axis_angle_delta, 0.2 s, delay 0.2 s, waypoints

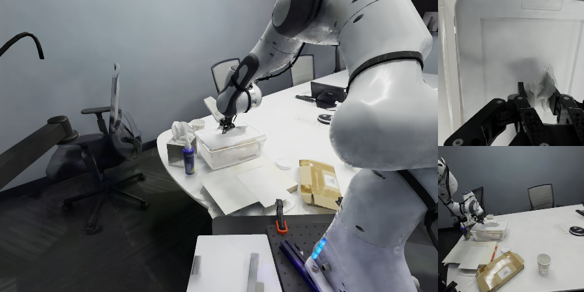R 722 224 171, 34 16 -93, 84 39 38, 30. Camera -267 304 670, 86 -5 -51, -6 -100 0

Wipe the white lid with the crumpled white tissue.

position: -0.2 0.0 0.2; rotation: 0.19 0.98 0.07 0.1; gripper: 0.0
